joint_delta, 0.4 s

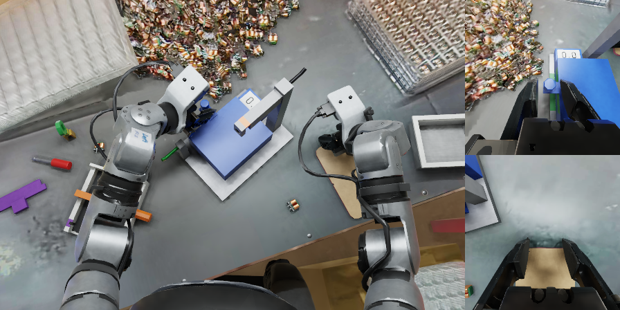R joints -47 -24 6 26 -14 64 48, 361 -195 13, 37 19 -91, 45 -89 -1, 50. L joints -48 22 -14 16 3 50 -42, 398 59 65, 52 -54 -66, -73 -69 -1, 34. Camera 107 3 718, 28 0 -96, 2 -100 0

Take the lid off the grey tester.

R500500500500500500500499 L505499501505500498501500
